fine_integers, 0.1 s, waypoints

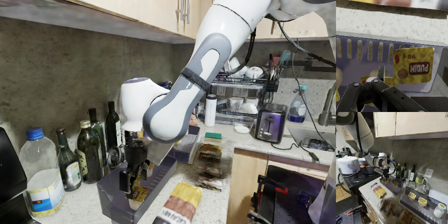R 534 241 81, 3 1 -100, -21 98 1, 84. Camera 200 578 487, 52 -80 -31, -84 -55 1
53426,24120,8096,-3314,30896,160,8378

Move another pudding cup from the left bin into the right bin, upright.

53620,24442,5001,-3098,31021,86,8378
